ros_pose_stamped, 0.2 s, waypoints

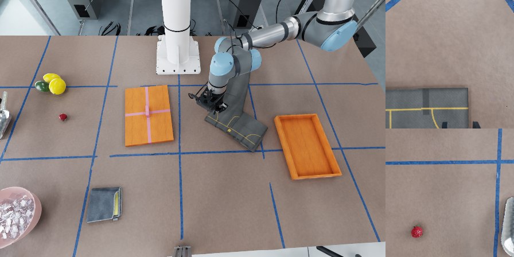R 438 -711 219, -5 12 -99, -2 -99 -12, 88. L 397 159 55, 2 2 -100, -62 -78 -3, 33. Camera 848 4 825, -42 6 -91, 5 100 4
right_pose: {position: {x: 0.4378, y: -0.7113, z: 0.2185}, orientation: {x: -0.998, y: 0.009, z: 0.025, w: 0.060}}
right_gripper: {position: 0.0876}
left_pose: {position: {x: 0.3970, y: 0.1585, z: 0.0550}, orientation: {x: -0.944, y: 0.328, z: -0.007, w: 0.013}}
left_gripper: {position: 0.0326}

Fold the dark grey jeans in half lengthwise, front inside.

left_pose: {position: {x: 0.3947, y: 0.1576, z: 0.0244}, orientation: {x: -0.946, y: 0.321, z: -0.014, w: 0.034}}
left_gripper: {position: 0.0322}
